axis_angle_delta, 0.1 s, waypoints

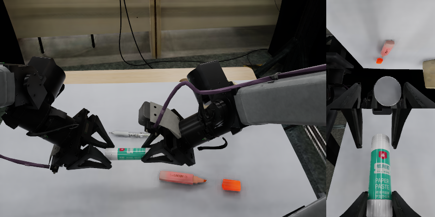R 208 -6 121, -1 82 -57, 100 0 -2, 24. L 204 78 122, -2 -69 -73, 100 0 -3, 43. Camera -126 -25 578, 71 -3 -70, -4 -100 0

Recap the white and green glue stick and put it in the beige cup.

right position: 0.0 0.0 0.1; rotation: -0.85 -0.53 0.00 0.7; gripper: 0.0
left position: 0.4 -0.1 -0.3; rotation: 0.48 -0.85 0.21 1.4; gripper: 4.4
